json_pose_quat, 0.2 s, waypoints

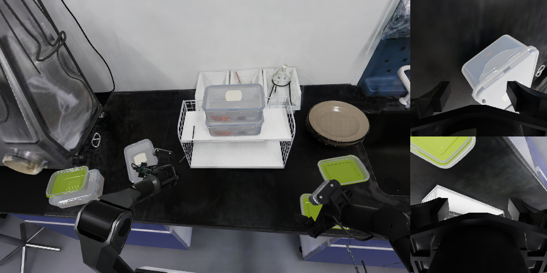R 246 -187 161, 42 48 -77, -72 69 3, 86. L 383 353 60, 43 51 -74, -11 85 51, 86. Camera 3 5 813, 59 18 -79, 12 -98 -13
{"right": {"position": [0.246, -0.187, 0.161], "rotation": [0.305, -0.365, 0.867, 0.148], "gripper": 0.086}, "left": {"position": [0.383, 0.353, 0.060], "rotation": [0.230, 0.007, 0.934, 0.274], "gripper": 0.086}}

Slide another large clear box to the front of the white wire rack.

{"left": {"position": [0.352, 0.332, 0.053], "rotation": [0.214, -0.005, 0.937, 0.276]}}
